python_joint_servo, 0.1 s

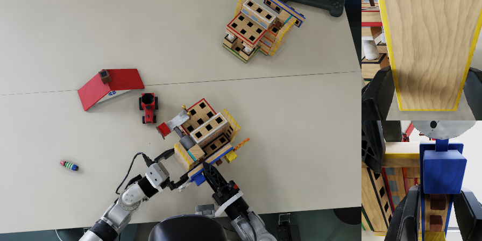R joints 29 -21 13 -43 -76 -14 4, 215 -60 127, 85 52 -2, 2 0 100, 31. L joints -9 36 -41 -5 -27 -16 -17, 252 -13 61, 54 -84 -1, -84 -54 -1, 63. Camera 69 12 950, 31 -2 -95, -8 -100 0
right.servo_j([0.504, -0.365, 0.221, -0.749, -1.332, -0.242, 0.077])
right.gripper.move(0.031)
left.servo_j([-0.154, 0.630, -0.709, -0.093, -0.472, -0.283, -0.294])
left.gripper.move(0.063)

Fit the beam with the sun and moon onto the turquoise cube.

right.servo_j([0.474, -0.358, 0.227, -0.736, -1.334, -0.243, 0.080])
right.gripper.move(0.017)
left.servo_j([-0.156, 0.628, -0.727, -0.093, -0.461, -0.293, -0.309])
left.gripper.move(0.049)
